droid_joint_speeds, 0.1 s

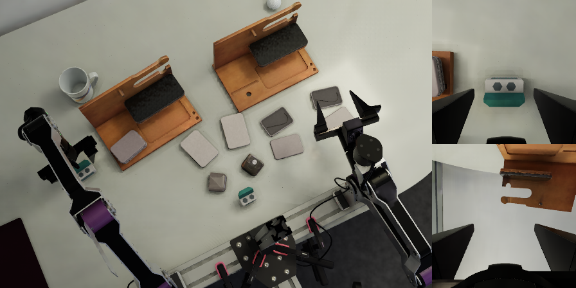R joints 3 2 2 -7 13 -4, 234 -321 187, 98 -17 -14, 16 98 -11, 89. L joints 10 133 112 -81 0 1, 392 361 77, -20 -4 -98, -19 98 0, 74. Camera -22 148 1407, 23 -11 -97, -44 -90 0

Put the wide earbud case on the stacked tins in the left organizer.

[0.00, 0.00, 0.00, 0.00, 0.00, 0.00, 0.00, 0.01, 0.02, -0.32, 0.39, 0.03, 0.02, 0.16]
